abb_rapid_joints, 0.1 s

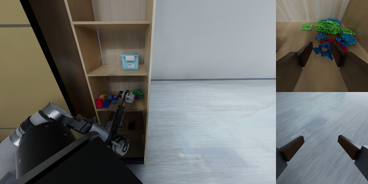R joints 111 -76 -85 -78 17 52 -8, 703 -486 -211, 75 -1 -66, -2 -100 0, 74. L joints -117 -97 79 -108 27 76 -15, 731 680 57, 73 43 -53, 54 -84 7, 37. Torso joints 494. Base. Head 40 29. Camera 113 35 584, 67 57 -48, 64 -77 -1
T_ROB_R: MoveAbsJ [110.6,-76.3,-85.2,-77.8,17.4,51.6,-8.2], vmax, fine, tool0;
T_ROB_R: g_MoveTo 74.0;
T_ROB_L: MoveAbsJ [-116.7,-96.7,79.0,-107.9,26.5,75.7,-14.9], vmax, fine, tool0;
T_ROB_L: g_MoveTo 36.8;
Set_torso [493.6];
Set_base [0.0,0.0,0.0];
Set_head [40.0,28.6];

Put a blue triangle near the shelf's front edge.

T_ROB_L: MoveAbsJ [-115.1,-97.9,79.6,-109.7,29.1,75.1,-15.5], vmax, fine, tool0;
T_ROB_L: g_MoveTo 25.1;
